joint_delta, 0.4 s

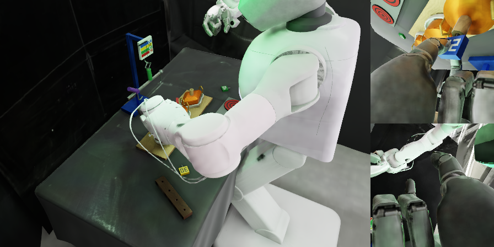R joints 50 -77 46 114 -42 37 9, 325 -127 375, -52 79 -33, -86 -48 20, 45, tips -48 -69 200, -46 -124 200, -24 -79 95, -4 -82 90, 15 -87 80. L joints 82 -67 -10 102 -87 5 4, 429 160 133, -10 -43 -90, 97 -24 1, 8, tips -41 87 192, -41 104 192, -25 78 98, -4 80 93, 15 85 83. Camera -16 879 870, 32 -66 -68, -90 -43 -2

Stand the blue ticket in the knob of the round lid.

R500500500500500500500503t500500500i500500500r500500500 L496505497493496494504492t500500500m500500500r500500500
